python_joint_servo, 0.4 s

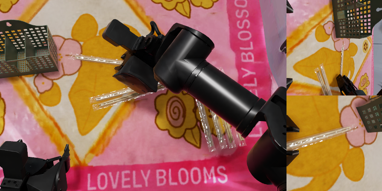R joints -67 -10 79 -59 -49 49 24, 582 45 17, 24 47 -85, 89 -46 0, 31. L joints 25 11 14 -160 32 83 8, 354 229 93, 78 -13 -61, -13 -99 3, 105. Camera 206 -1 952, 29 -1 -96, -3 -100 0
right.servo_j([-1.167, -0.182, 1.382, -1.022, -0.860, 0.851, 0.411])
right.gripper.move(0.031)
left.servo_j([0.444, 0.194, 0.250, -2.787, 0.555, 1.453, 0.138])
left.gripper.move(0.105)

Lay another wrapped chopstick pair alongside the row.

right.servo_j([-1.195, -0.171, 1.417, -1.032, -0.845, 0.881, 0.447])
right.gripper.move(0.030)
